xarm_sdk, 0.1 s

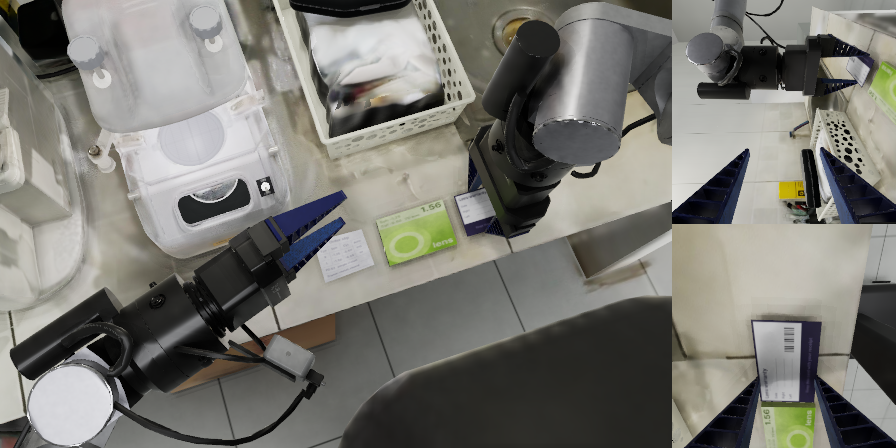R 332 -219 18, 1 0 -100, -100 1 -1, 55. L 330 -24 170, 27 -96 -1, 0 1 -100, 72. Camera 142 39 724, 31 -10 -95, -31 -95 0
right.set_servo_cartesian([331.7, -219.1, 18.0, -179.6, 0.2, -90.3])
right.set_gripper_position(453)
left.set_servo_cartesian([330.1, -24.2, 170.2, -90.4, 0.1, -164.1])
left.set_gripper_position(592)

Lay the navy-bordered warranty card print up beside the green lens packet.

right.set_servo_cartesian([330.9, -220.1, 15.5, -179.6, 0.2, -90.3])
right.set_gripper_position(395)
left.set_servo_cartesian([331.1, -23.5, 172.1, -90.2, 0.3, -163.9])
left.set_gripper_position(605)
